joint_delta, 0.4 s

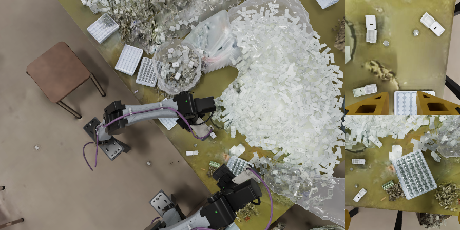R joints -13 76 99 -83 -7 -11, 276 -273 321, 51 1 -86, 1 -100 -1, 93. L joints -32 114 106 -75 15 57, 323 -23 161, -2 -28 -96, -100 1 2, 20. Camera 136 -95 1357, 13 14 -98, 73 -69 0

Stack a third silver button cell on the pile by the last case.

L510471503497527497499
